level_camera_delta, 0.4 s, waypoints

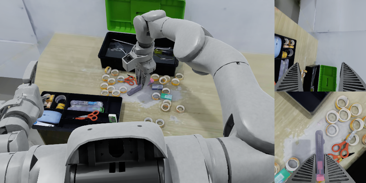R 19 878 800, -4 100 2, -57 -4 82, 23. L -326 626 586, -10 36 93, -5 -93 35, 119. Camera 903, 0 76 65, 100 0 0

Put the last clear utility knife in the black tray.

R499446500500502501497
